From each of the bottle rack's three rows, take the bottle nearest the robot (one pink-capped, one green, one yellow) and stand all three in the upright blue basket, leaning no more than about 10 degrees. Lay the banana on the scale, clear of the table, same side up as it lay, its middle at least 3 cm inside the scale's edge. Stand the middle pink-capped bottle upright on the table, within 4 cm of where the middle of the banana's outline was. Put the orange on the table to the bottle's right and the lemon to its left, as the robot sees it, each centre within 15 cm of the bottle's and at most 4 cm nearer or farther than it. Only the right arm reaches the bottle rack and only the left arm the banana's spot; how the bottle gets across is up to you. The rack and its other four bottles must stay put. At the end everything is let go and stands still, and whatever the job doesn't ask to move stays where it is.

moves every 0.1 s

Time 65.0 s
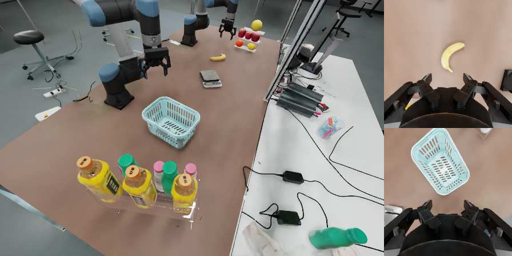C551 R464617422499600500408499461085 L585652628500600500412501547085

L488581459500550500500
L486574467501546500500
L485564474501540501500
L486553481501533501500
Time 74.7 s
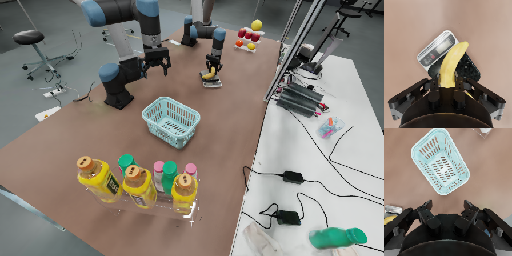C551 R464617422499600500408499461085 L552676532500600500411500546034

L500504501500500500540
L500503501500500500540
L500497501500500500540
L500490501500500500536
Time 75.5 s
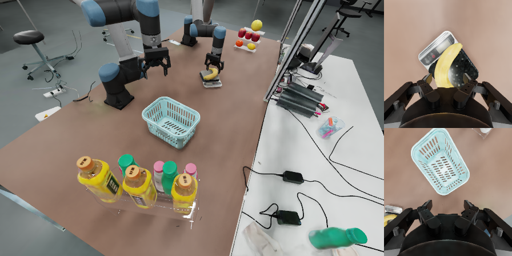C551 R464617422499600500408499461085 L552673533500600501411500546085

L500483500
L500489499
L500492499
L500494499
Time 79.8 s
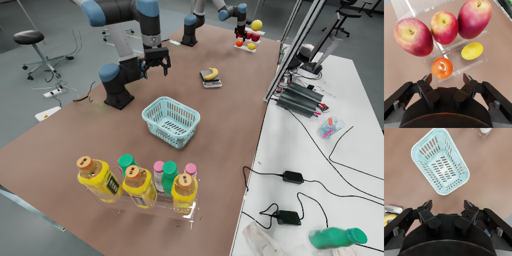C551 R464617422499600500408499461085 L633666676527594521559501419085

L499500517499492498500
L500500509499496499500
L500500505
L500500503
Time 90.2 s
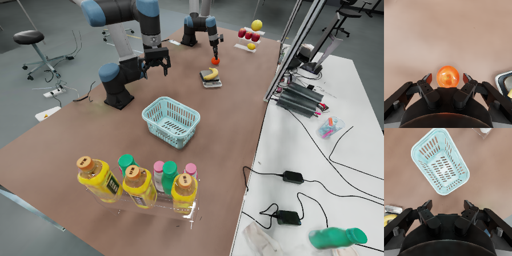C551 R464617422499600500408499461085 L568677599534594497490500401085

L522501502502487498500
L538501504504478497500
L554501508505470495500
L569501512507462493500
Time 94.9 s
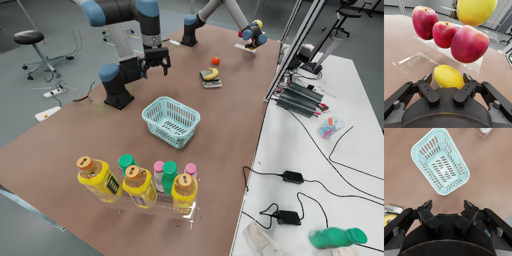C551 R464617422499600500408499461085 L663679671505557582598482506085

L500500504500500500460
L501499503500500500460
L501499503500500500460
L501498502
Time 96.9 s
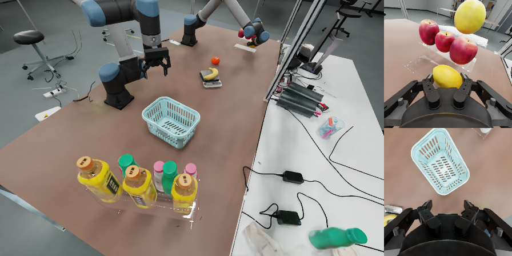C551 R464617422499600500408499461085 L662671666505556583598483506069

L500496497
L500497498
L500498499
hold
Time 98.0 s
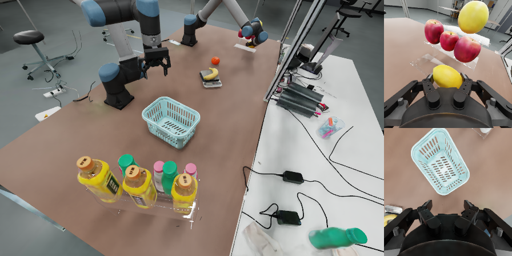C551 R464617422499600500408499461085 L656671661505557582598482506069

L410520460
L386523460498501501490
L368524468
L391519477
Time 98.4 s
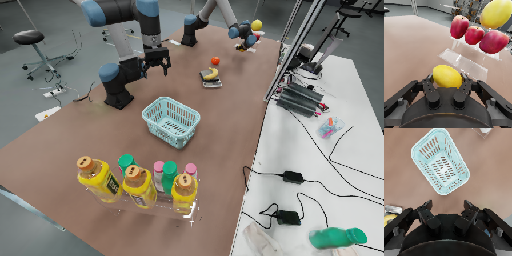C551 R464617422499600500408499461085 L629677650506559581598483506069

L379519487501500500490
L380517498
L384516507503499499490
L405513511
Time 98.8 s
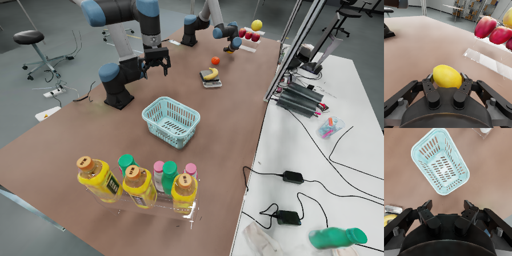C551 R464617422499600500408499461085 L604680648506558581598483506069

L435509511
L461505508
L480503505
L490502503
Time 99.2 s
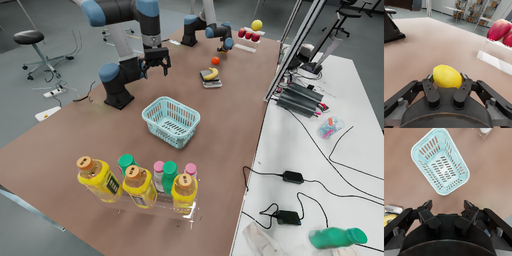C551 R464617422499600500408499461085 L589682650505557582598482506069

L495501502
L498501502
L499501502
hold
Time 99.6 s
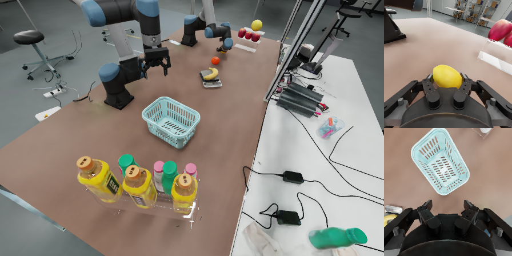C551 R464617422499600500408499461085 L588682650505557582598482506069

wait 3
L500503500
L500506499
L500508500
L500509500
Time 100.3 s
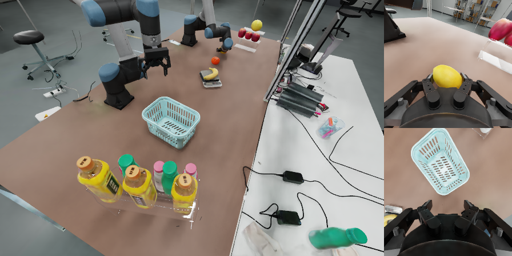C551 R464617422499600500408499461085 L588683650506557582598482506069

L500508500
L500506500
L500505501500500500516
L500504501500500500516
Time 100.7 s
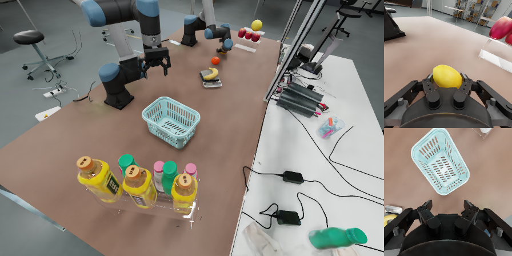C551 R464617422499600500408499461085 L588685650506557582598482506069

L500504501501500500516
L500503501501500500516
L500496501501500500516
L500489500500500500506
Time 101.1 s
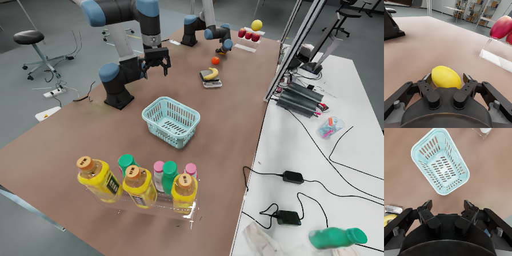C551 R464617422499600500408499461085 L588685650505557582598482506084

L500482500
L500478499
L501475499
L501474499
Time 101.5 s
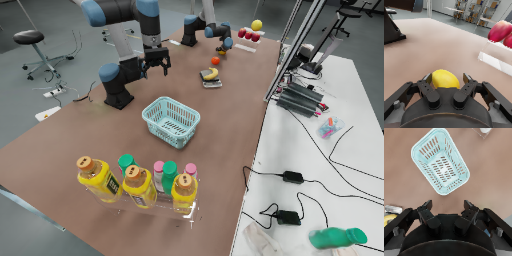C551 R464617422499600500408499461085 L588681651505557582598482506085

L501479498
L501485498
L501490498
L501494498
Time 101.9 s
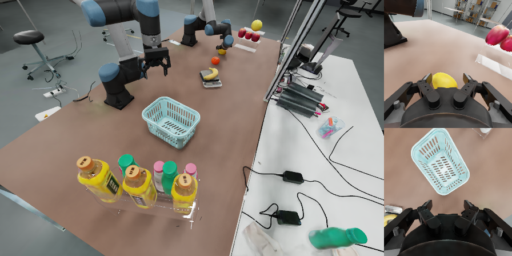C551 R464617422499600500408499461085 L588677651505557582598482506085

L501495499
L501497499
L500498499
hold
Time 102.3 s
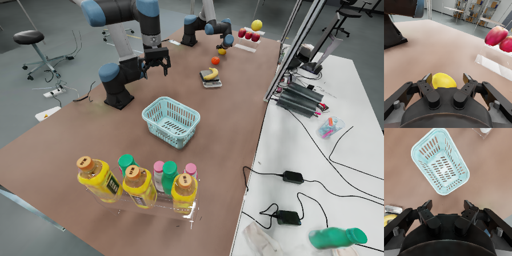C551 R464617422499600500408499461085 L588676650506557582598482506085

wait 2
L501499504499501501500
L506494514497503502500
L511486530493507504500
L517478549489511505500
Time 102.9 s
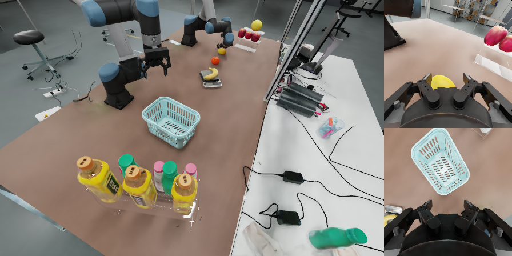C551 R464617422499600500408499461085 L589675653507559580599484504085

L520472567486515505500
L521469583484518504500
L518469595484520503500
L513471601485522501500
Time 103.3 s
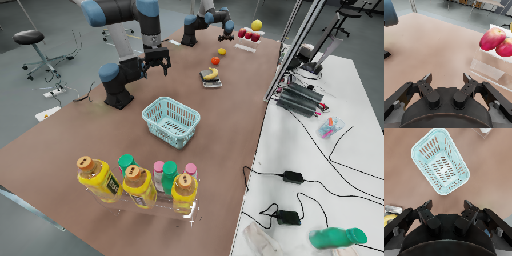C551 R464617422499600500408499461085 L594667671515570570599487492085

L508476601488521499500
L502481594491520497500
L498487581494517496500
L497492561496512496500
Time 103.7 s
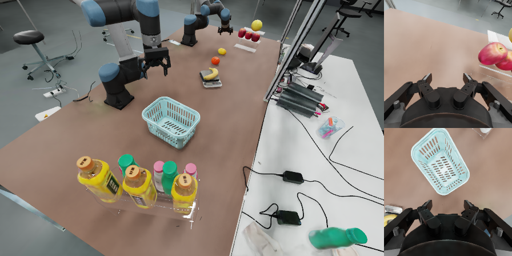C551 R464617422499600500408499461085 L596662691525575561596485478085

L497496541498508497500
L498499524499504498500
L498500513
L499501507
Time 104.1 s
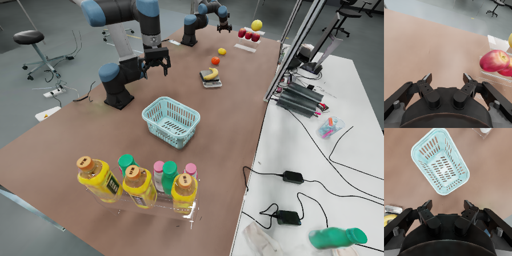C551 R464617422499600500408499461085 L595661701531576557594482472085

L499501504
L499501502
L499501502
hold
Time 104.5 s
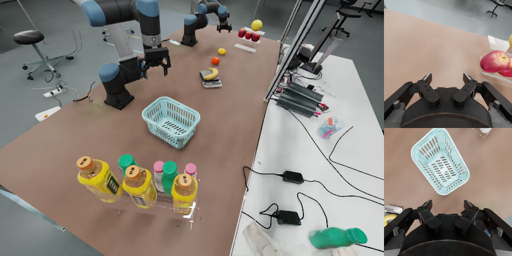C551 R464617422499600500408499461085 L595661701531576557594482472085

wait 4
R501501497
R504502490498501499500
R508504477496501497500
R512507462494502495500
R515510446491503494500
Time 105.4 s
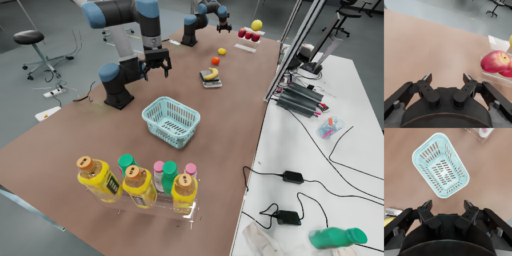C551 R465618417501600497408500462085 L595661702531576557594482472085

R517512431489504492500
R517514417486505491500
R514515406484506491500
R510515396481507491500
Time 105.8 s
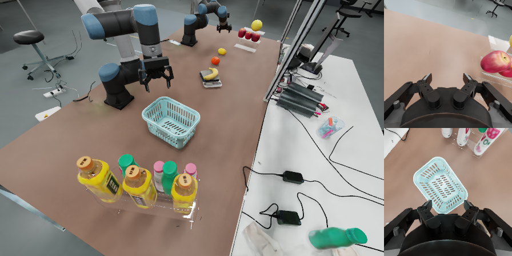C551 R469620401507599488406503465085 L595661702531576557594482472085

R503515390479508491500
R496515386478508491500
R488514385477509492500
R479513387476509493500
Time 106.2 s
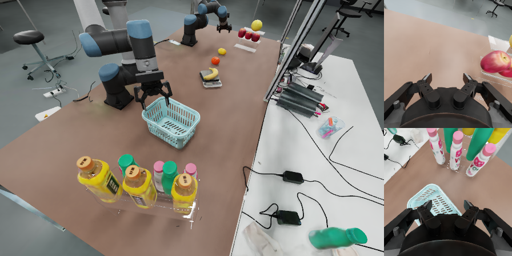C551 R470624371514594468404504471085 L595661702531576557594482472085

R472511391476509494500
R465509397476509496500
R460508406477509497500
R457506415478508498500
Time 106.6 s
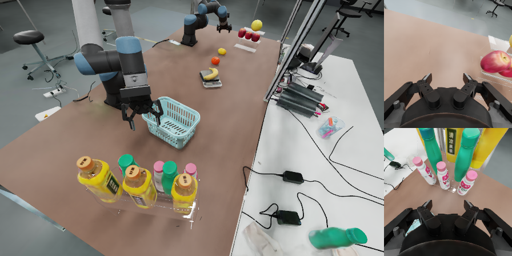C551 R463626346515585449403504478085 L595661702531576557594482472085

R456505426479508499500
R457504437481507500500
R461503449484506500500
R467503461487505500500
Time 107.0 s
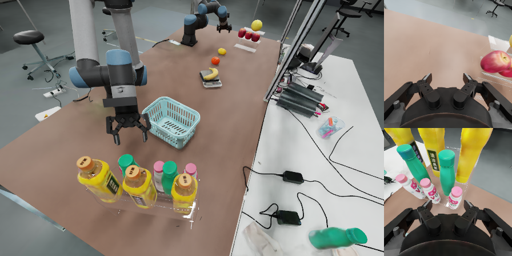C551 R453627329512575435401501483085 L595661702531576557594482472085

R475502473491504500500
R483502483495503500500
R490502491497502500500
R495502496
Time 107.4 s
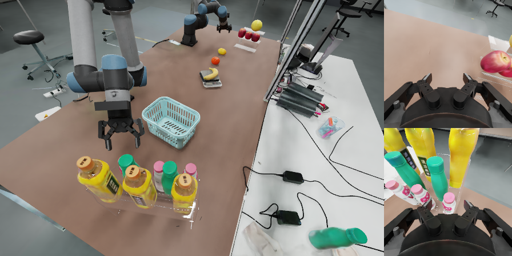C551 R448627324510571430401501486085 L595661702531576557594482472085

R497502498
R498502499
R499502500
R499502500
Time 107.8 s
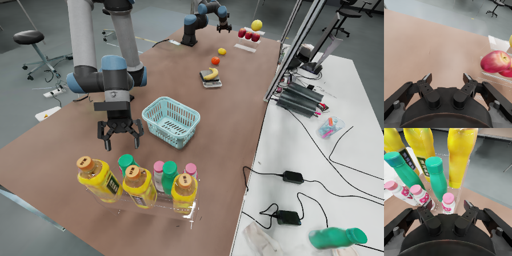C551 R448627324510571430401500486085 L595661702531576557594482472085

hold
hold
hold
hold
hold
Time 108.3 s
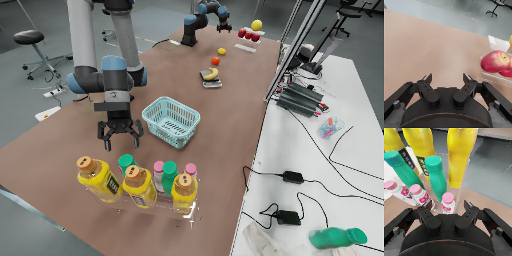C551 R448627324510571430401500486085 L595661702531576557594482472085

R501504496500500500467
R501508492500500500467
R502512488500500500467
R502514485
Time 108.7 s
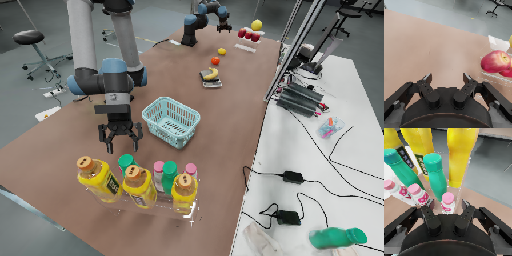C551 R448629323510571430401500486065 L595661702531576557594482472085

R502515483500500500479
R502514483500500500494
R502513484
R502511486
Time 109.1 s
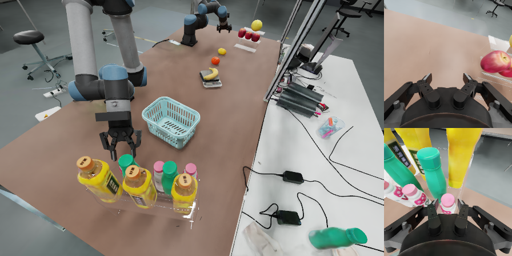C551 R448633319510571430401500486052 L595661702531576557594482472085

R502508489
R501505492
R501502494
R501500496
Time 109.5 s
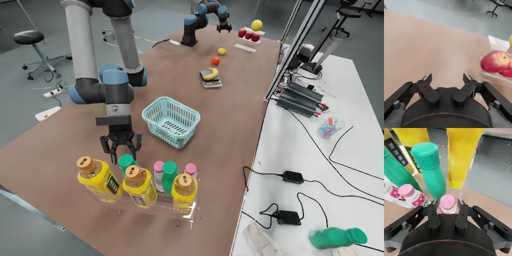C551 R448636317509571431401500486052 L595661702531576557594482472085

R501499496499499500460
R501499496499499500460
R501499497499499500460
R501498498
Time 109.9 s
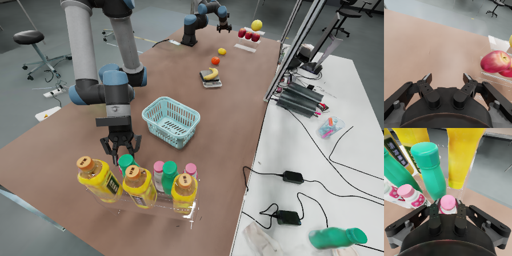C551 R448636317510571430401500486039 L595661702531576557594482472085

R501498498500500500460
R501499499500500500463
R501495503500500500463
R502491508500500500463
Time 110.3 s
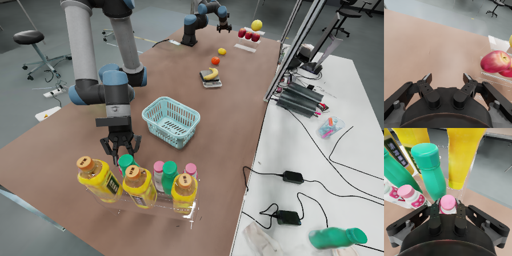C551 R448635317510571430401500486037 L595661702531576557594482472085

R502487513
R503484516
R503483518
R503485517
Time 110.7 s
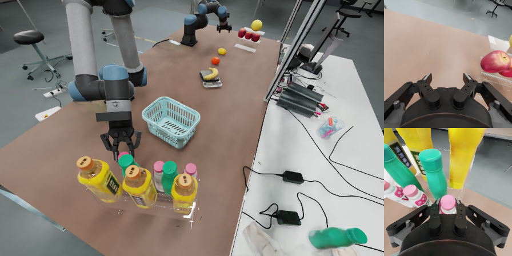C551 R449632319510571430401500486037 L595661702531576557594482472085

R502489513
R502493510
R501496506
R501498505
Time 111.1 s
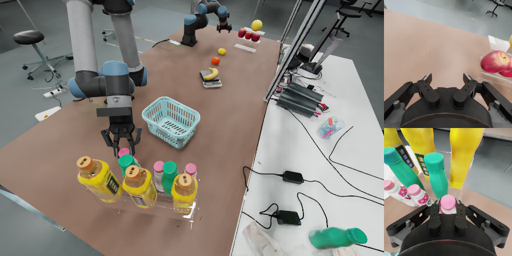C551 R449630321510571430401500486037 L595661702531576557594482472085

R500499504
R500499503
R500500503
hold
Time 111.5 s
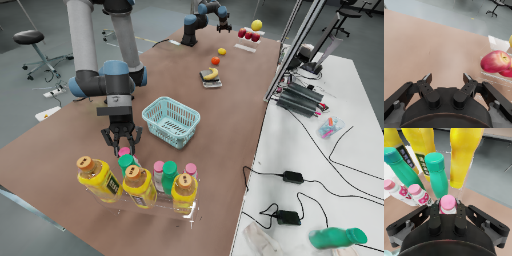C551 R449630322510571430401500486037 L595661702531576557594482472085

hold
hold
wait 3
R509494503500498500490
R533478516500494500490
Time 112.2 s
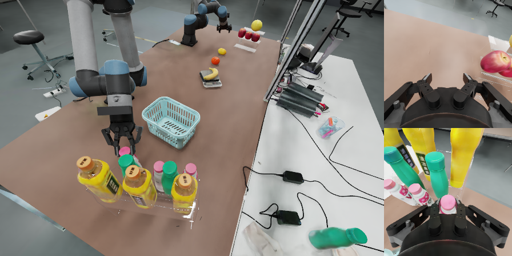C551 R450630323510571430401500485037 L595661702531576557594482472085

R565454537500487500490
R598426567500480500490
R585434560500482500490
R598416588500478500490
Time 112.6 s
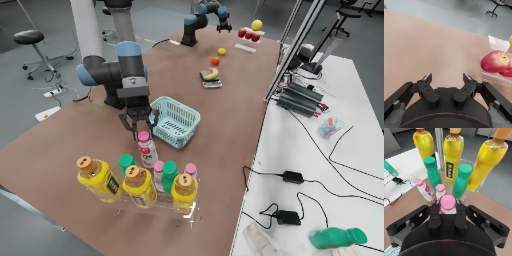C551 R468617334519571433404500473037 L595661702531576557594482472085

R572436570499483499490
R579420598499479499490
R558438578499484499490
R561424604500480500490
